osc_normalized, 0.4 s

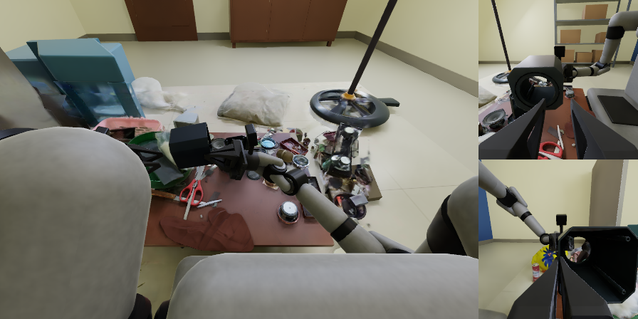R 407 140 241, -14 94 30, 99 15 0, 3. L 396 274 237, 13 -99 8, -99 -13 0, 36. Base. Camera 66 62 578, 70 0 -72, 0 -100 1

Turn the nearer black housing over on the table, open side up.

[-0.032, -0.083, -0.109, -0.375, -0.041, -0.028, 1.00, -0.003, 0.004, -0.001, 0.000, 0.000, 0.000, 0.19, 0.000, 0.000, 0.002]
